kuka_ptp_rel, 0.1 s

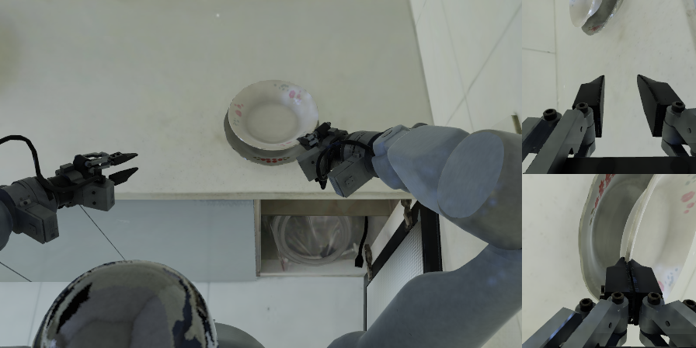R joints -86 -71 21 118 31 21 18, 503 -174 471, 53 48 -69, 51 47 72, 3. L joints 33 9 0 -137 -22 3 22, 417 149 521, 63 -60 -50, -57 8 -82, 30. Camera -17 -101 1327, 46 1 -89, 2 -100 0

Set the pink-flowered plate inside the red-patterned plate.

R: PTP_REL {A1 -0.30, A2 0.15, A3 -0.01, A4 0.01, A5 -0.26, A6 -0.18, A7 0.17}
R: GRIP(0.0)
L: GRIP(29.5)
